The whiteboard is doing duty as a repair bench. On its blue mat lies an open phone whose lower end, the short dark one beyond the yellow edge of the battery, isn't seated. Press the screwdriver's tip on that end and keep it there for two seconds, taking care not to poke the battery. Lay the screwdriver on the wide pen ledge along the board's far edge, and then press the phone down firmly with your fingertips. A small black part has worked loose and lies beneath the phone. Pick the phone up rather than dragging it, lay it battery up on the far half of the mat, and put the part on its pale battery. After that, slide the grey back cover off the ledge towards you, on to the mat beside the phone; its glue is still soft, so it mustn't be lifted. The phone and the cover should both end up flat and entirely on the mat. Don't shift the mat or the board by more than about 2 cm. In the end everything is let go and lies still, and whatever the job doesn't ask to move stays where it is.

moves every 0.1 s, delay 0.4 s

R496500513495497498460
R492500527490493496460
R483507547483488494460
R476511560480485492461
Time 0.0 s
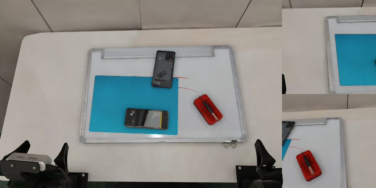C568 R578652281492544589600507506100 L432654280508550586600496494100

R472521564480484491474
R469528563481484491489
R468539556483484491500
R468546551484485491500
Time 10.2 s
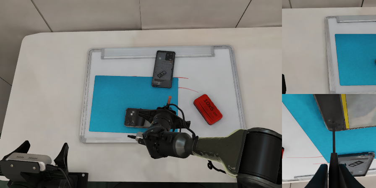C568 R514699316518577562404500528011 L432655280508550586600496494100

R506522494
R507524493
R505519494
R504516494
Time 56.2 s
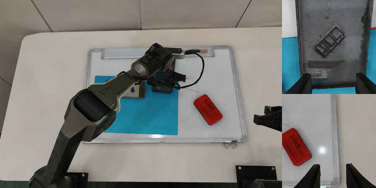C568 R581657303497583556600504499025 L511708343505600506599496487046

L500506499499501501500
L500508499
L500509498498500503500
L500509499499500503500
L500507499
L501507499
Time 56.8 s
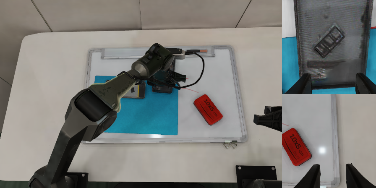C568 R581657303497583556600504499025 L511709343505600505599496487046

L501507499500500502500
L501507499
L500507499
L499508498
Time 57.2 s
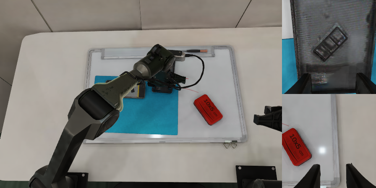C568 R581657303497583556600504499025 L511712343503600503599498486046

L498510498
L498510497
L500500500500500500500
hold
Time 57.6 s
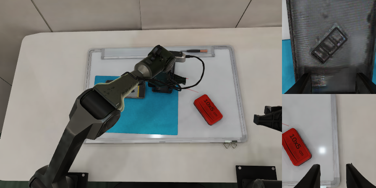C568 R581657303497583556600504499025 L511713343502600502599498486046

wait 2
L499503499
L499505497500500502500
L498505493
L498504490
L497504490
L496504489
L496503489
L496503490
L496503489
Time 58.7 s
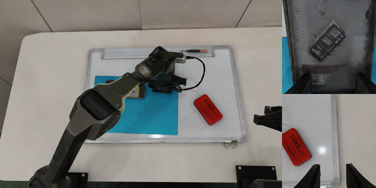C568 R581657303497583556600504499025 L512714342502600502599498485046

L496503487
L497503487
L497503489
L498503491
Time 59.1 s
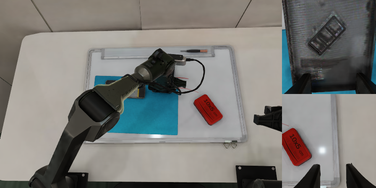C568 R581657303497583556600504499025 L511714340502600503599498485046

L498503492
L498503492
L498502492
L498503493
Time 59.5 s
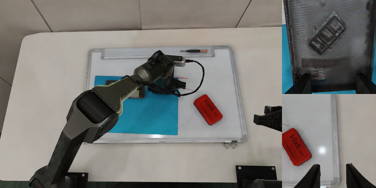C568 R581657303497583556600504499025 L511714339502600504599498486046

L499502494
L499502496
L499502497
L499502498
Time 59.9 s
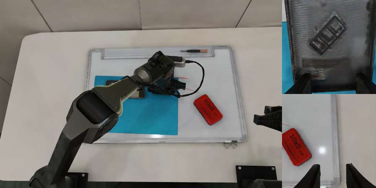C568 R581657303497583556600504499025 L511714338502600504599499486046

L499502498
L499501498
L499501498
L499502498
L500501498
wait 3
L499501493499499500500
L499501487498498500500
L499501482498497500500
L500501480498496500500
L501501480498495499500
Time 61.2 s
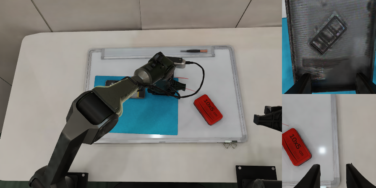C568 R581657303497583556600504499025 L510714337501600504599499486046

L501501481499495499500
L502501482500495499500
L502501482500495498500
L502501482500496498500
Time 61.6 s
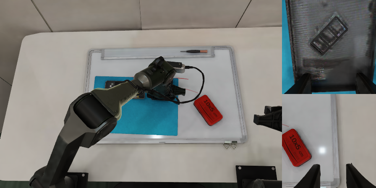C568 R581657303497583556600504499025 L510714332500600502599500488046

L502501482500497498500
L503501482500497499500
L503501481
L502501481
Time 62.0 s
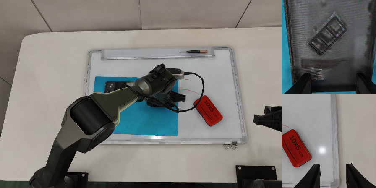C568 R581657303497583556600504499025 L509714325500600501600501492046

L502501481
L502501483
L503501485
L503501491
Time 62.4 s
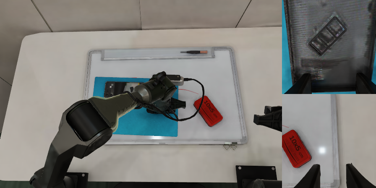C568 R581657303497583556600504499025 L509714319499600500600501494045

L503501496
L503500499
L503500499
L503501499
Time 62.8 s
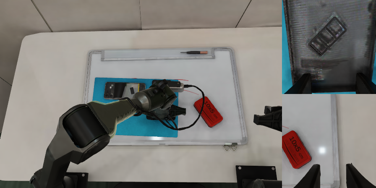C568 R581657303497583556600504499025 L509714313499600501600501494045

L503500500
L503500500
L503500500
L503500500
L503500500
L503493502
L503487504
L497464508501500497500
L491442513503500496500
L478430526507500492500
L465429536510499490500
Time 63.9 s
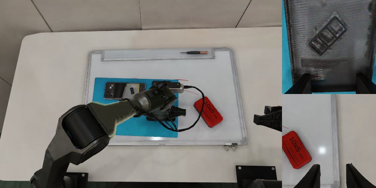C568 R581657303497583556600504499025 L508714312499600500600501495045

L452435538513499490500
L445439534513499491500
L442442528515500492500
L439443524516500493500
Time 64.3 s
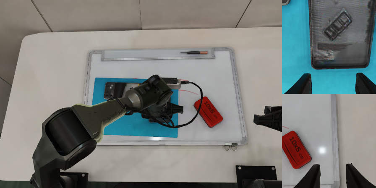C568 R581657303497583556600504499025 L503700313501600499600499495045

L436446516518499494500
L433448511519499495500
L431451503520499497500
L430453498521499499500
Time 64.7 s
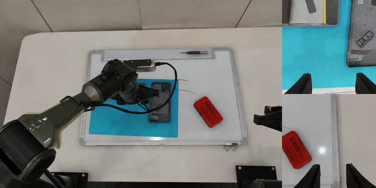C568 R581657303497583556600504499025 L486683320509599509600491497045

L430458490522498502500
L430462483523498503500
L431468474524497507500
L433473468525497509500
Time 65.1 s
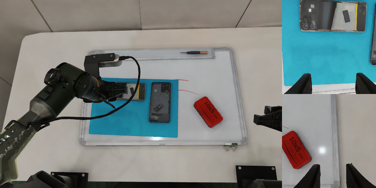C568 R581657303497583556600504499025 L464670319513596523599487498045

L446479471522496510500
L456483476519497511500
L474485489513498508500
L484487498509499506500
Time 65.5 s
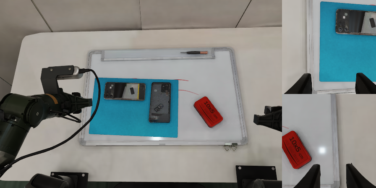C568 R581657303497583556600504499025 L443662310510590542599489499045

L491487504507500504500
L493487505507499503500
L493486506507499503500
L493486506507499503500
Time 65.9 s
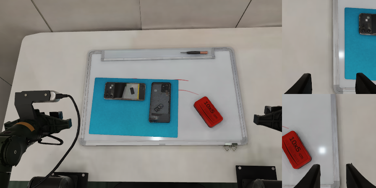C568 R581657303497583556600504499025 L431660301503584555600496501045

L494487506506499502500
L496489506505499501500
L498491505504500501500
L500495503
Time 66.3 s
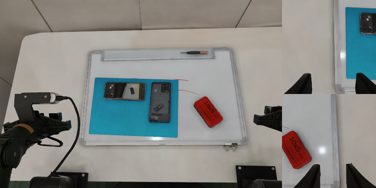C568 R581657303497583556600504499025 L430660301502583556600498500045

L500497501
hold
hold
hold
